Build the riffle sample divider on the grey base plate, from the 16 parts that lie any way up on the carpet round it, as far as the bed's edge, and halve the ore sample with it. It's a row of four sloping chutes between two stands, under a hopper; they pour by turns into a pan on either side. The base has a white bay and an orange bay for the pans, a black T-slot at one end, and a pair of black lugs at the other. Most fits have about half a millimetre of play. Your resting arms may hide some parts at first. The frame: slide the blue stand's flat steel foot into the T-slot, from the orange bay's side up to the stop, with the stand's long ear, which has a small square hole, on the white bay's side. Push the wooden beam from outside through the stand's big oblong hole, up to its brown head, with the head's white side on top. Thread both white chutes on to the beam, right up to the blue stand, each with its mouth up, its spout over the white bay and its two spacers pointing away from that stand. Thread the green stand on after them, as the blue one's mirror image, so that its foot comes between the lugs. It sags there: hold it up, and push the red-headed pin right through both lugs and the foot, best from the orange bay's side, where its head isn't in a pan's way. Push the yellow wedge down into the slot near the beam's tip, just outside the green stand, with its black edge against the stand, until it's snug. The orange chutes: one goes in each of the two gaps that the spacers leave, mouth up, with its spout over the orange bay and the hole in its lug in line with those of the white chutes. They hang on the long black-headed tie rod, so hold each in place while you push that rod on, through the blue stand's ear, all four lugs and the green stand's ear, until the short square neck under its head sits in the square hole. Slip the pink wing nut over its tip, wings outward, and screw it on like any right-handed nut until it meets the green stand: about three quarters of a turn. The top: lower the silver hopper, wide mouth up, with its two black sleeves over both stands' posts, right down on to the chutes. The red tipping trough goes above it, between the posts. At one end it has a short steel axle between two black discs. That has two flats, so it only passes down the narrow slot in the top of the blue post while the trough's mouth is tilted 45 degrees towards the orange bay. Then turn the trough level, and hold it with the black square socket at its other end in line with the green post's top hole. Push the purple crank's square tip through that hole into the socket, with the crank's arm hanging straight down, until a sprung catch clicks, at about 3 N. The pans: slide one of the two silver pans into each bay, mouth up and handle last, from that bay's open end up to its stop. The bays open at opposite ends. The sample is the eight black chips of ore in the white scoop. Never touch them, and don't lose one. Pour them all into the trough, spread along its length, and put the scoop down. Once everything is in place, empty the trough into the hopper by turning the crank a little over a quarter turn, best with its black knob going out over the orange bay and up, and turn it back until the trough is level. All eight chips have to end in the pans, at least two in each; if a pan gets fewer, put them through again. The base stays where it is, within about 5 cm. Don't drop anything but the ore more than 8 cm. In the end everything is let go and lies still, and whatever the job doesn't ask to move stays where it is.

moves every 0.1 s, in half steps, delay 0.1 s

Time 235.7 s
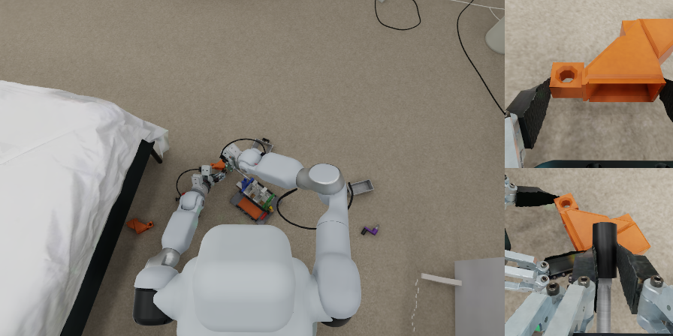C570 R467845382460586531561500579019e561730317 L456860383529557577595472485082e419778245

L510500452489492486490
L508500454489490486490
L504496444484484477490
L505498456489490483490
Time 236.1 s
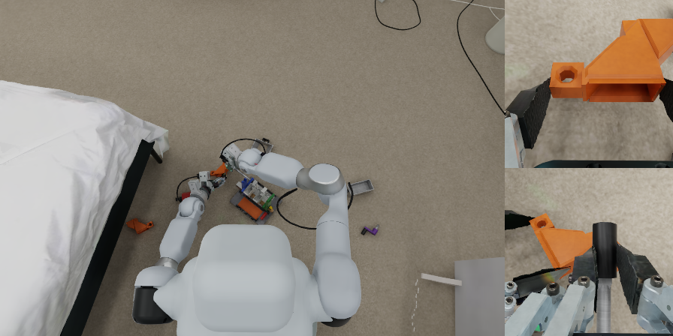C570 R467845382460586531561500579019e561730317 L458861371530562573591458497082e417778236

L503498456489488486490e492494463
L504496441484484477490e491492453
L507500452489492486490
L503500453489490486490
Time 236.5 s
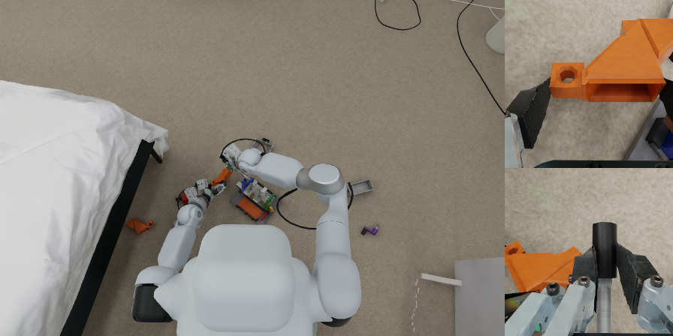C570 R467845382460586531561500579019e561730317 L459861361532564569585448509082e417777227

L504496444484484477490
L504500455488488484490e488490470
L503498456488488484490e481488471
L507496441485486478490
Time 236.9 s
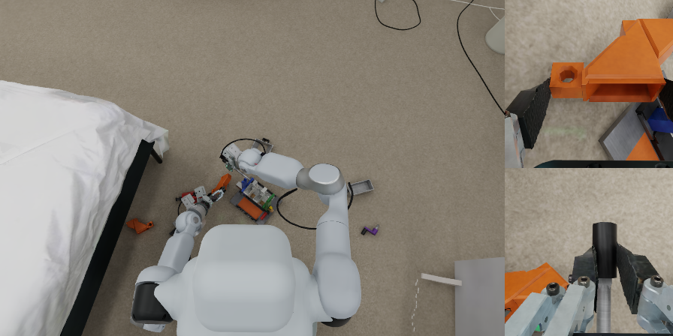C570 R467845382460586531561500579019e561730317 L459860352534567566576439523082e417776220

L507502452489492486490
L503502453488490484490
L504496444484484477490e484482463
L503500453488488484490e471482475
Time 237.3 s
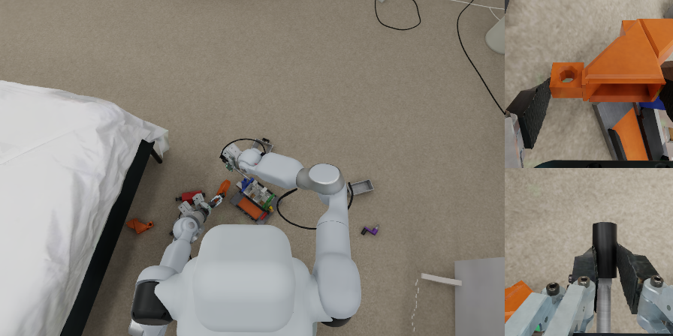C570 R467845382460586531561500579019e561730317 L460860340538568563562431537082e417773213

L504502452488490487490
L511498439484486477490
L505502453488490484490e485484473
L498502455489488486490e477480475
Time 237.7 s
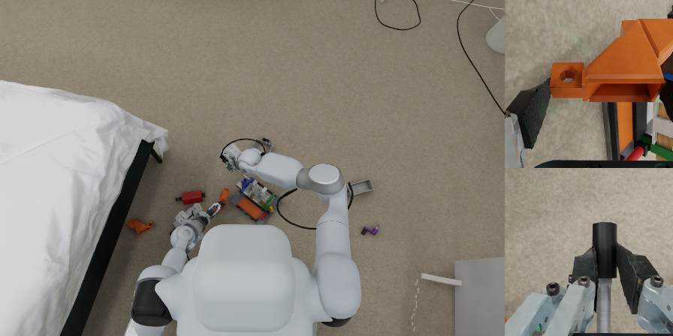C570 R467845382460586531561500579019e561730317 L460861330541570559551429549082e415770206

L506496439485486478490
L507504449486492485490
L501502455488490484490
L504496444484482477490e487476466
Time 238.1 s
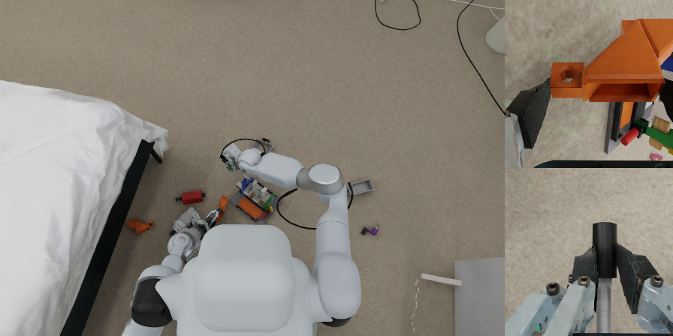C570 R467845382460586531561500579019e561730317 L462860321545569556537428559082e412766200

L501504452486488485490e477476478
L504502455489492488490
L508496456489490483490
L504502449486490483490
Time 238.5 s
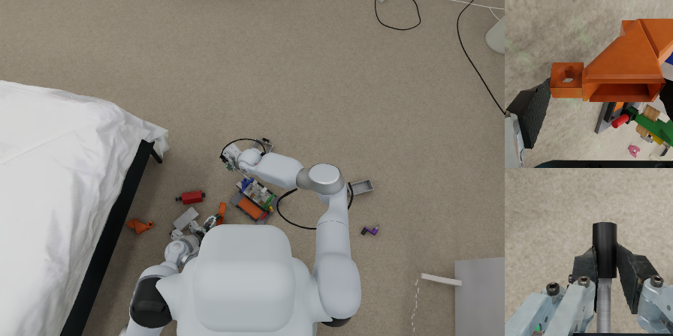C570 R467845382460586531561500579019e561730317 L462860311549569554522431569082e410762196

L499502473492494491490
L501502480494494494490e480486494
L503498480495494491490e476484495
L506502472495496491490
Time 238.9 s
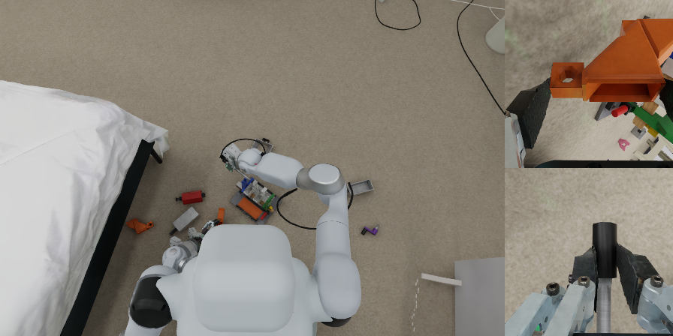C570 R467845382460586531561500579019e561730317 L462860306551568553514433573082e409760192

L506500478496496493490
L503502480494496494490
L502500484494496494490e484490498
L503500486496496493490e480490499
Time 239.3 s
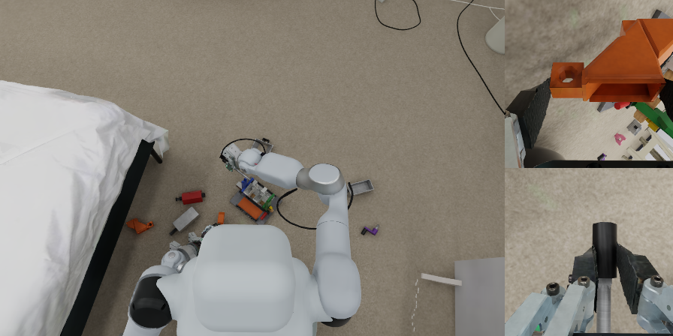C570 R467845382460586531561500579019e561730317 L462860302552568552508436576082e408758191

L503500483497498494490
L505502485
L503502492
hold
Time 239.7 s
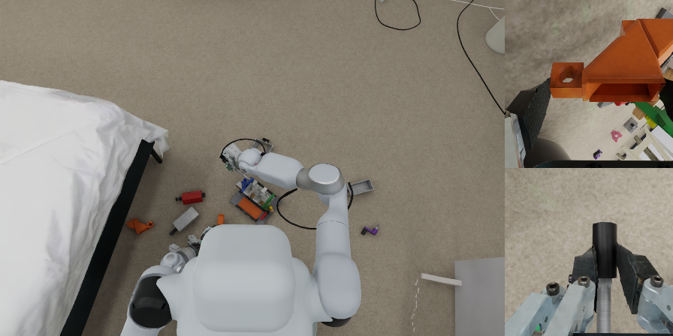C570 R467845382460586531561500579019e561730317 L462860300553567551506436577082e406756191

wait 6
L500510500
L500516500
L500518500
L501516501
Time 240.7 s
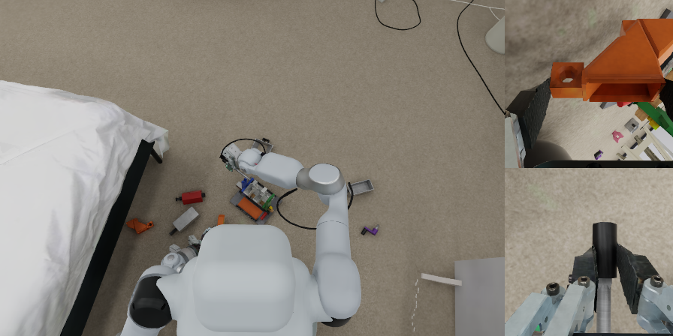C570 R467845382460586531561500579019e561730317 L463863300554567551506436577082e406757191

L501514501
L500512500e487502512
L500512500e484500512
L500510500
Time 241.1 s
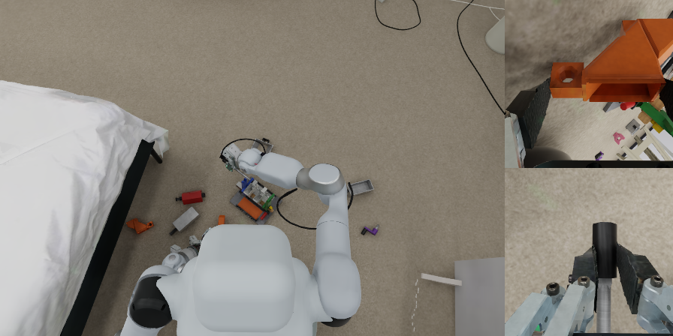C570 R467845382460586531561500579019e561730317 L463865299554567551506436577082e405758193

L501504501
hold
hold
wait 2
L499500501499500501520
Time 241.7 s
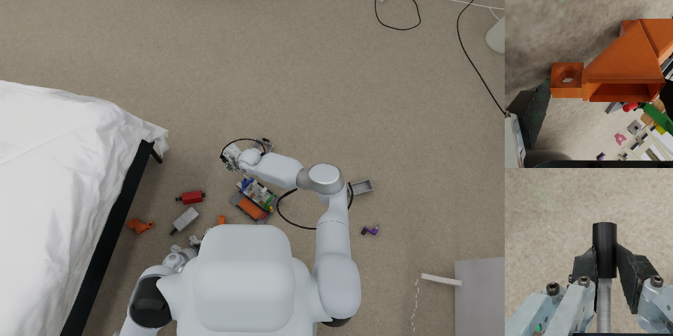C570 R467845382460586531561500579019e561730317 L463866300554567551506436577082e405758194

L499500501499500501520
L501498501500500500516
L500500500500500500506
hold
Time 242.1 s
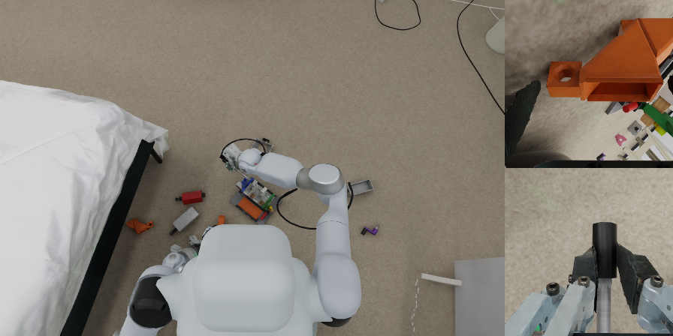C570 R467845382460586531561500579019e561730317 L463866300553567551506437577101e404757193

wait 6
L482480484
L467458468
L468456475501512510500
L482462492502522520500
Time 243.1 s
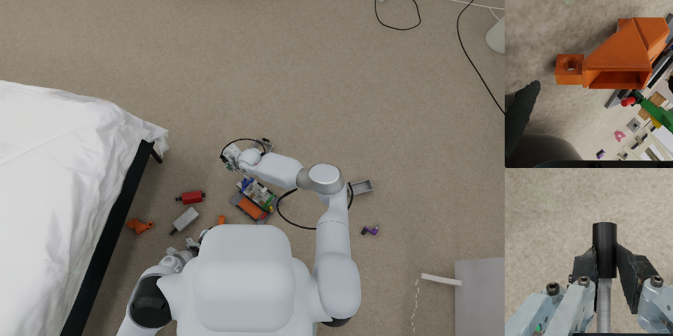C570 R467845382460586531561500579019e561730317 L458861295553569549510438577101e400753192

L495470515505526523500
L504478521502530523500
L511484523502530523500e466506546
L512482527505530523500
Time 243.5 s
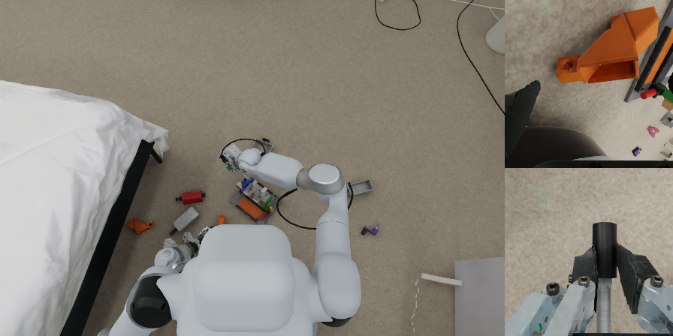C570 R467845382460586531561500579019e561730317 L457857298549578539537441572101e394752196

L514484523502530523500
L512484524502530523500
L511482526504532521500
L511484523502532523500
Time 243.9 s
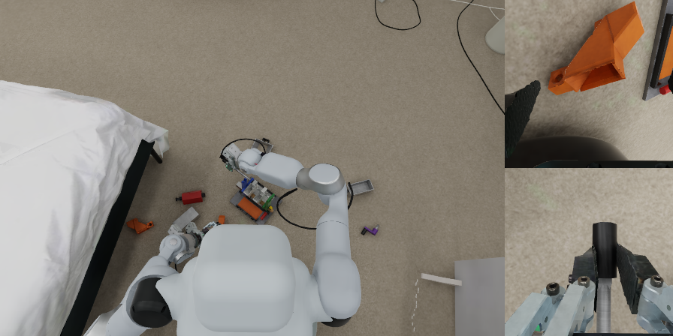C570 R467845382460586531561500579019e561730317 L459855301542586530561449561101e389754206

L511486526504530524500
L515484524505530523500
L512484522502530523500e481510570
L511486523502530523500e478508579
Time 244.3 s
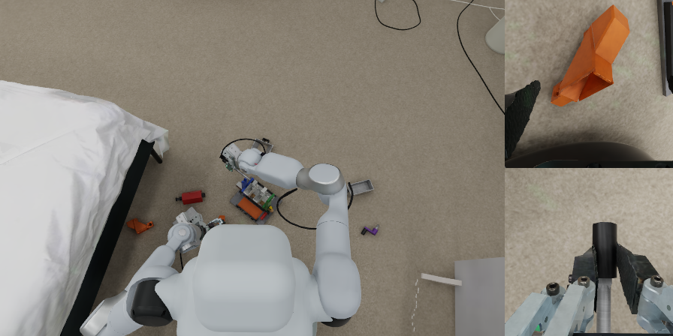C570 R467845382460586531561500579019e561730317 L460853305532592522581461545101e388758217

L508486526504532524500
L511486523502532523500
L512486524502530523500
L512486524502530523500e494504583
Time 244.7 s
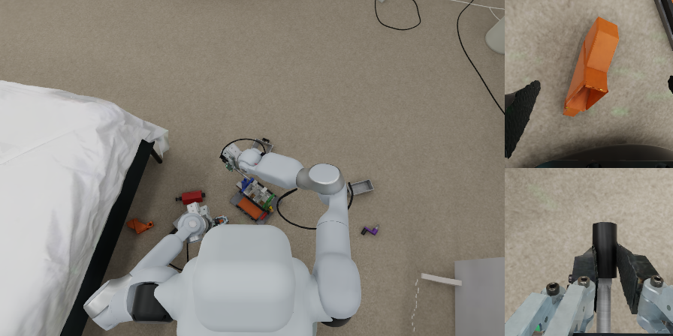C570 R467845382460586531561500579019e561730317 L460850310519597518594477525101e386761231

L512488522502528520500e486496587
L502490520502524520500
L504494513501520516500
L507494513501518513500e497494558
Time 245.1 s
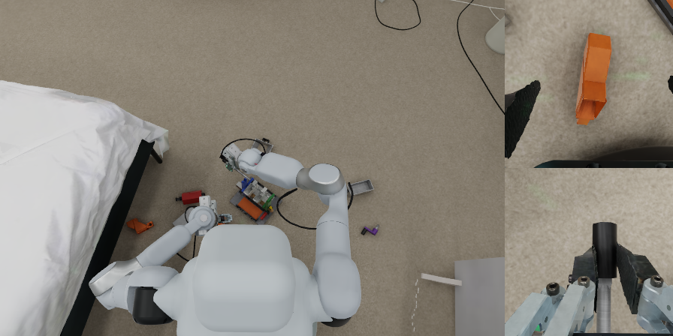C570 R467845382460586531561500579019e561730317 L462848313509598516599490508101e387761244

L502494514501518516500e493486568
L498494516502520517500
L503496509501514510500
L503500503500506503500e495490527
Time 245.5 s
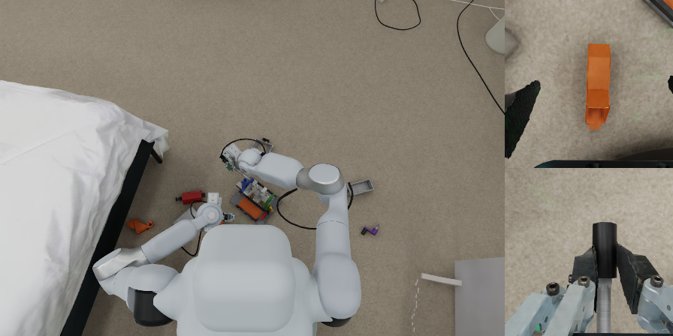C570 R467845382460586531561500579019e561730317 L462847315501599517600499496101e387761253

Le492488521
L496502501
hold
hold
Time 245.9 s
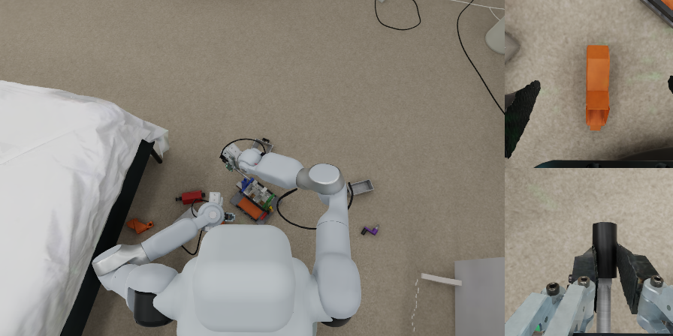C570 R467845382460586531561500579019e561730317 L462847316501599517600500495101e386760256

hold
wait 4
L500510497500500500460
L500518492500500500460
L499524487499500501460e490486521
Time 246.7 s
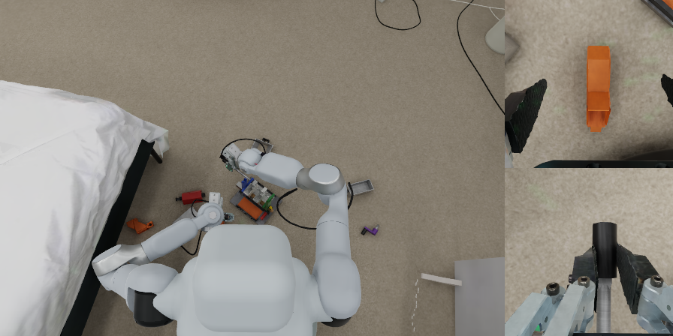C570 R467845382460586531561500579019e561730317 L462849316501599517600500495073e386759256

L500526486499500501473e488480531
L495524491500502503485
L496524490500502500493
L497532489
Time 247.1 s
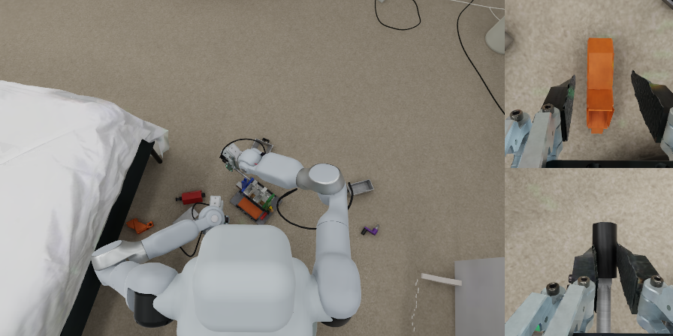C570 R467845382460586531561500579019e561730317 L462853313501599517600500495046e385757259

L496538487e500494517
L499536487e499492523
L497528497
L497522503
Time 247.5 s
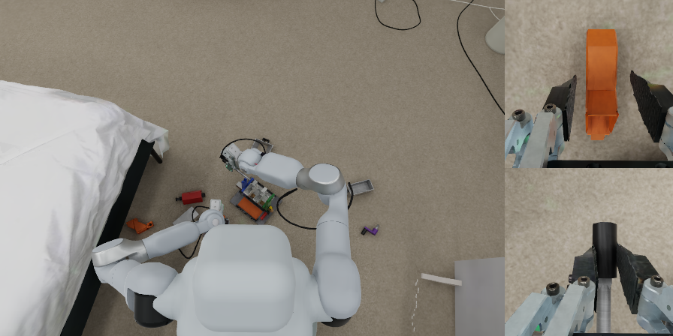C570 R467845382460586531561500579019e561730317 L462860312501599517600500495046e385757261

L500518503
L501516504
L501512501e502494520
L501512501e501492524
